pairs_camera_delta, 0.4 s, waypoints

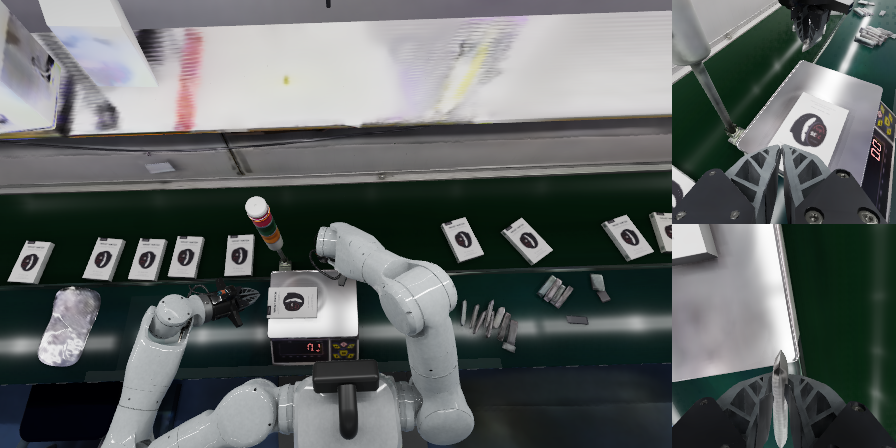R 46 147 1127, 15 39 91, 19 -91 36, 11. L -239 211 1037, 65 -6 76, 50 79 -36, 0. Camera 1267, -2 -41 -91

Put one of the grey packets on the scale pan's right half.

R: position x=-66 y=+59 z=-9 rotation rx=-3.2 ry=-4.3 rz=-15.9 grip=-11 | L: position x=+0 y=+0 z=+0 rotation rx=+0.1 ry=+0.0 rz=-0.1
